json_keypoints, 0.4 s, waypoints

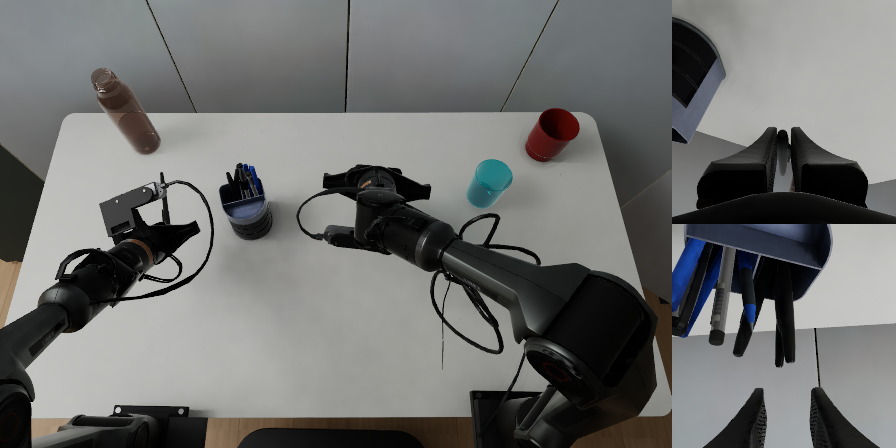R 391 -89 186, 69 -9 -72, 15 99 1, 24. L 331 281 110, 61 -2 -79, -25 94 -22, 10. Camera 11 -8 863, 40 -1 -92, -3 -100 0
{"right": {"points": [307.6, -77.8, 272.0, 387.5, -110.5, 185.8, 393.9, -67.3, 186.4]}, "left": {"points": [257.7, 283.3, 204.9, 327.0, 294.8, 106.4, 334.4, 266.9, 112.9]}}

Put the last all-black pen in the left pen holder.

{"right": {"points": [290.9, -106.2, 293.3, 359.8, -136.6, 197.3, 377.4, -97.4, 207.7]}, "left": {"points": [257.2, 278.2, 230.7, 325.9, 286.8, 132.1, 335.2, 270.6, 139.2]}}
